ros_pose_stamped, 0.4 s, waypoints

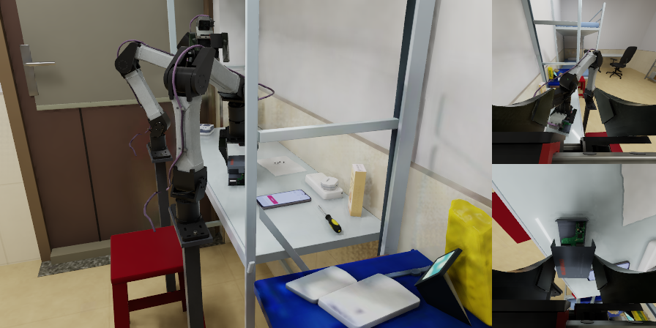R 215 -98 74, 10 24 -96, 95 -32 2, 74. L 181 65 406, -5 -94 34, -100 7 3, 86. Camera -158 -1241 530, 31 88 -36, 94 -33 0
right_pose: {position: {x: 0.2152, y: -0.0975, z: 0.0737}, orientation: {x: -0.806, y: -0.577, z: -0.113, w: 0.069}}
right_gripper: {position: 0.0741}
left_pose: {position: {x: 0.1811, y: 0.0652, z: 0.4064}, orientation: {x: 0.401, y: -0.411, z: 0.553, w: 0.604}}
left_gripper: {position: 0.0860}

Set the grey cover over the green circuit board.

right_pose: {position: {x: 0.2182, y: -0.0886, z: 0.0628}, orientation: {x: -0.805, y: -0.578, z: -0.113, w: 0.071}}
right_gripper: {position: 0.0331}
left_pose: {position: {x: 0.1805, y: 0.0642, z: 0.4053}, orientation: {x: 0.401, y: -0.410, z: 0.552, w: 0.606}}
left_gripper: {position: 0.0870}
